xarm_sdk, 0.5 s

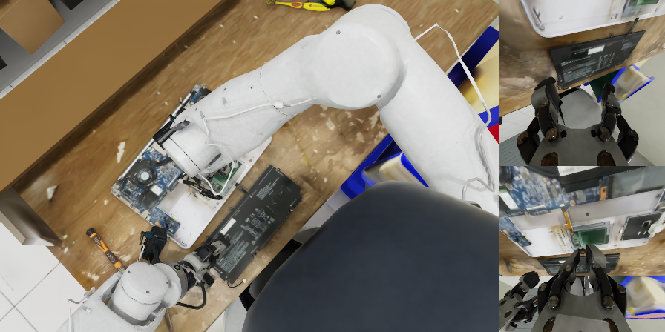R 396 -59 68, 0 -1 -100, 1 -100 1, 10. L 255 68 61, -13 -52 -84, 18 -85 50, 79. Camera 206 14 1002, 15 -15 -98, -70 -71 0
right.set_servo_cartesian([395.9, -59.2, 67.5, 179.7, 0.0, 0.5])
right.set_gripper_position(69)
left.set_servo_cartesian([254.5, 68.3, 61.0, 149.5, 11.8, 5.1])
left.set_gripper_position(557)

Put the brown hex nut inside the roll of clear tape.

right.set_servo_cartesian([384.4, -113.5, 100.7, 180.0, -0.3, 0.6])
right.set_gripper_position(0)
left.set_servo_cartesian([254.4, 68.3, 61.1, 149.5, 11.7, 5.1])
left.set_gripper_position(564)
